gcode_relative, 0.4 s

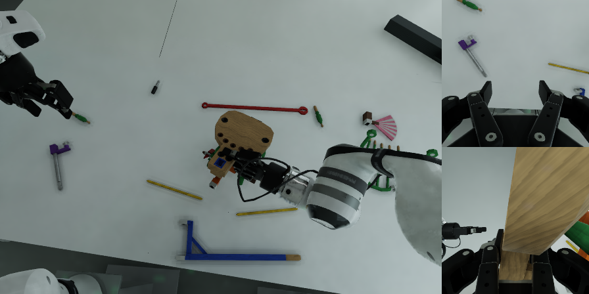R 416 25 160, 35 94 0, -5 2 -100, 30. L 392 417 311, 0 0 -100, 5 -100 0, 69. Camera 140 8 756, 45 5 -89, 14 -99 1

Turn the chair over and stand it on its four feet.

T1 G91 G1 X-0.3 Y0.6 Z-11.1 A0.0 B-0.3 C-0.1 S0.2
T2 G91 G1 X-2.4 Y-0.1 Z0.3 A0.1 B-0.3 C0.1 S68.9
